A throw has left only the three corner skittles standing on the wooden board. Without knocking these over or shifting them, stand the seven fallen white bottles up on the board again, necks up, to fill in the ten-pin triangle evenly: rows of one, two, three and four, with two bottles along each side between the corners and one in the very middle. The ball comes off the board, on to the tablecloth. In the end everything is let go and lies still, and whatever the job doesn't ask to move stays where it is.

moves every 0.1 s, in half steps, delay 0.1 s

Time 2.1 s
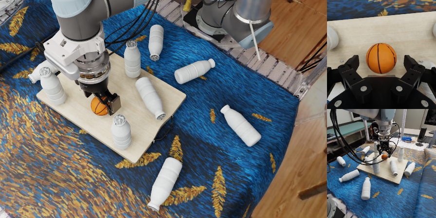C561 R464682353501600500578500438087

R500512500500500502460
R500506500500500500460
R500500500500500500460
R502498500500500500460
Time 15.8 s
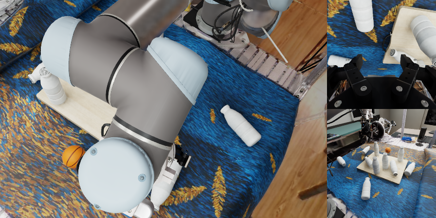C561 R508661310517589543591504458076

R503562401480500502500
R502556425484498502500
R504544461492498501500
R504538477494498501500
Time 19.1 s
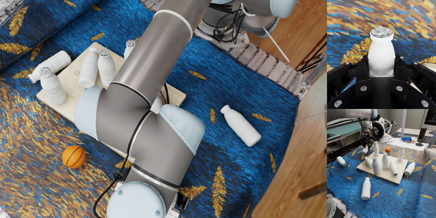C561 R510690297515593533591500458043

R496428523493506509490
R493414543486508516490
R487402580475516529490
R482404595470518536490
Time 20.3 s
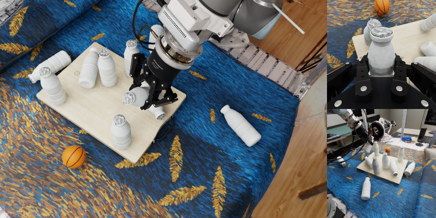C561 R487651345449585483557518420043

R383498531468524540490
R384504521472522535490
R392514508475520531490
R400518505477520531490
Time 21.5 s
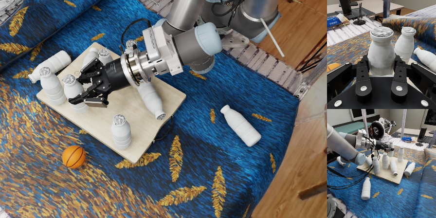C561 R445663351409537481520501402043

R490534499
R496528500
R500516500
R500508500
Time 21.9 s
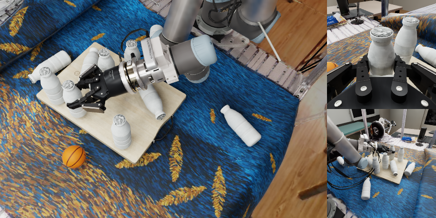C561 R444668351408536482519500402043

hold
hold
hold
R502500500500500500517
R502500500500500500517
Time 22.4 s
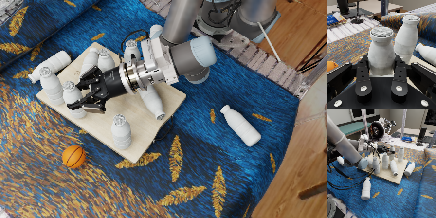C561 R444669351408536482519500402043

R500500500500500500517
R500500500500500500515
hold
hold
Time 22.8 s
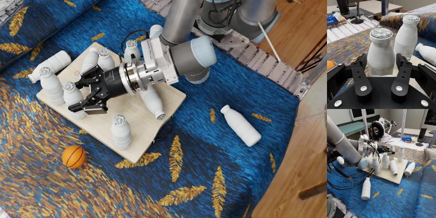C561 R444669350408536482519500402061

hold
R514484502
R529470507
R549448511
R560440513502498498500
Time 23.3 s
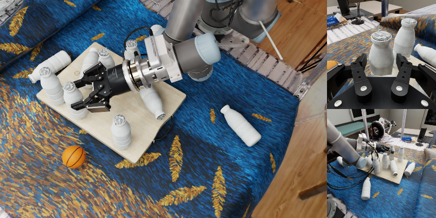C561 R448664351408536482519500402061

R560440515511496495500
R555448520519492490500
R549456525527490487500
R552458530530486483500
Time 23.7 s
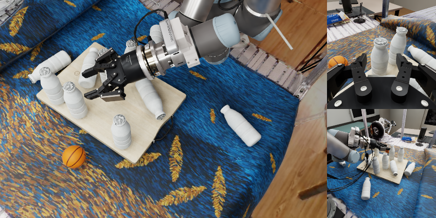C561 R458655355411543482523509403061

R550464535534486480500
R548466537536486480500
R547474543538486478500
R552478549538484478500
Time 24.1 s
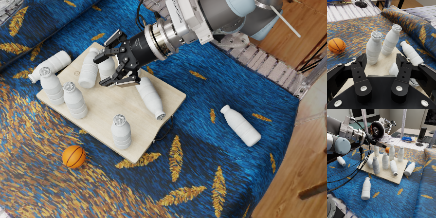C561 R467649362419557486534527410061

R555482558539484473500
R555486562541484473500
R558492572545484469500
R563496577547482467500
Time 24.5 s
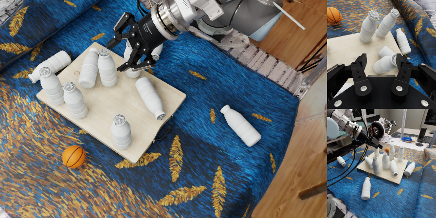C561 R477647373431573496549541423061

R568504589552480460500
R571510595556478458500
R572524601561476451500
R570534603561474449500
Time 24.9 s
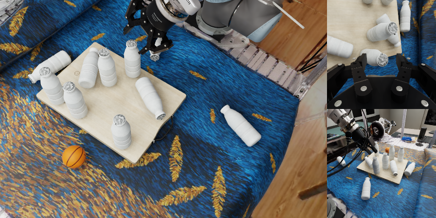C561 R490649389452586516569549447061

R563550600562474447500
R561560594560472447500
R551570581557474447500
R544572574551474450500
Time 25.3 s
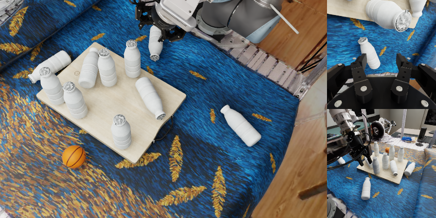C561 R501659407477587544591536478061

R530568555540480461500
R523562546533482468500
R511548529518490482500
R506540521511494489500
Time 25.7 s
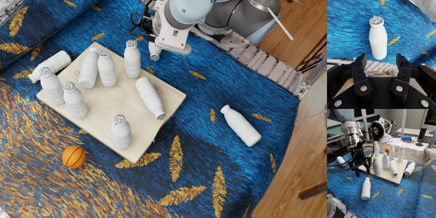C561 R506671415489579560598518494061

R501520510
R500510504
hold
hold
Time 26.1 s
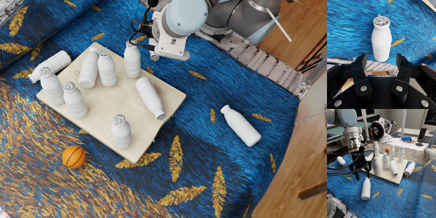C561 R506673416489579561598517495061

R497516506
R493534513
R490556521
R491564525
R492556521
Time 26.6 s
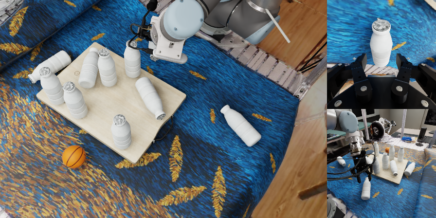C561 R504681419489579561598517495061

R494544517
R495528511
R497522510
R498510504500500498460
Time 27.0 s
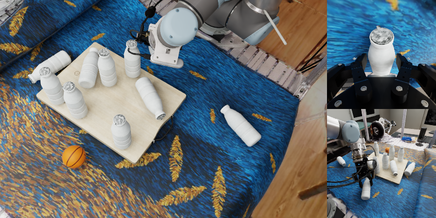C561 R504688421489579561598517495061

R498506502500500498460
R500500500500500500460
R500500500500500500460
R500500500500500500460
